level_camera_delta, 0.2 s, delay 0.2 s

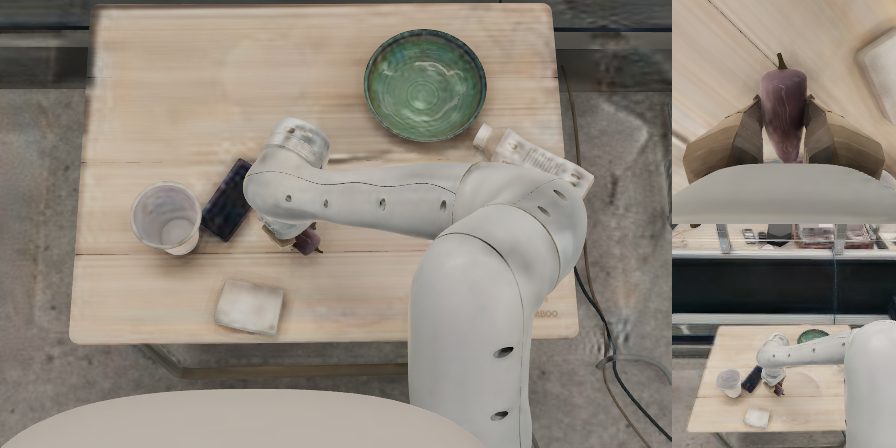R -61 1286 372, 1 100 -1, -71 0 -70, 36. Camera 1340, 0 96 29, 100 0 0

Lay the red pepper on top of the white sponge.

R491465487501500500464
